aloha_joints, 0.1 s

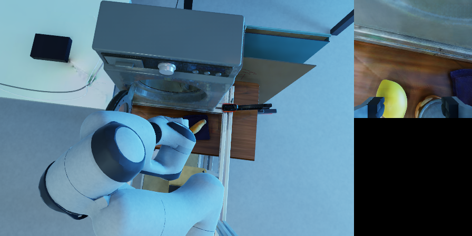R joints -102 -38 131 -166 -34 208 105, 295 134 65, 26 -7 -96, 16 -98 11, 62. Camera 138 61 1081, 18 3 -98, 12 -99 0
[-1.784, -0.658, 2.283, -2.903, -0.592, 3.629, 1.826, 0.79]

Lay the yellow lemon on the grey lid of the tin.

[-1.846, -0.597, 2.304, -2.897, -0.698, 3.612, 1.782, 0.80]
